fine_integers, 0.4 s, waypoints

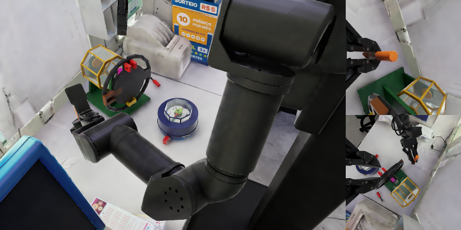R 428 -7 356, 6 16 -99, 49 -86 -11, 26. L 518 173 79, 66 -40 -64, -52 -85 -1, 14. Camera -21 596 847, 27 -58 -77, -90 -43 0
42834,-696,35585,-29023,-7592,-1531,2580,51753,17306,7866,25562,-7235,12013,1398

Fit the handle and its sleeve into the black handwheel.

38751,-3750,36585,-27993,-10129,-1956,2646,46636,18744,7866,25695,-7107,11952,0
